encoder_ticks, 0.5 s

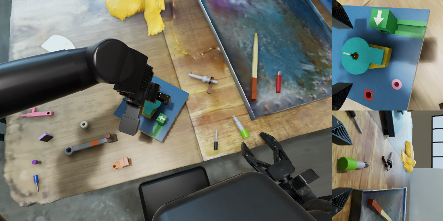R joints 82 -44 -7 -122 -19 -42 -15, 203 -300 31, 95 20 -26, 21 -98 3, 77. L joints -120 24 -121 -101 -25 -39 -43, 431 24 90, 22 -14 -96, 53 85 0, 94. Camera 170 38 709, 31 -8 -95, -25 -97 0
2983,1542,1967,659,1829,1575,1874,77,687,2321,666,896,1761,1602,1562,94

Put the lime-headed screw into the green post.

2973,1549,1989,659,1829,1577,1867,74,687,2321,666,896,1761,1602,1562,93
